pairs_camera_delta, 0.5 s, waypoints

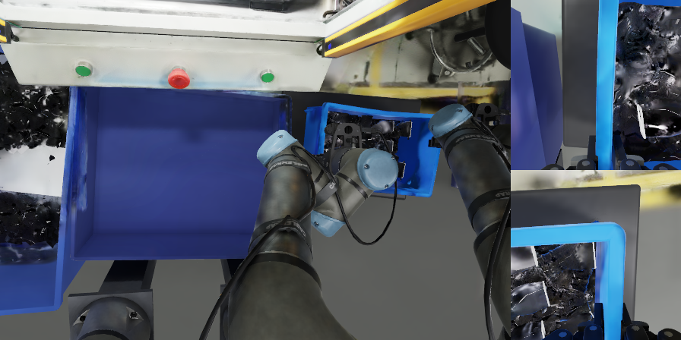R 509 -75 1017, -18 -6 98, 98 7 19, 15. L 171 -30 964, -17 -11 98, 98 3 18, 15. Camera 1120, 17 16 -97

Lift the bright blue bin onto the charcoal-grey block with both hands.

R: position x=+0 y=+0 z=+2 rotation rx=-0.1 ry=+0.0 rz=+0.3 grip=+27 | L: position x=-1 y=+1 z=+1 rotation rx=-0.1 ry=-0.3 rz=+0.4 grip=+27
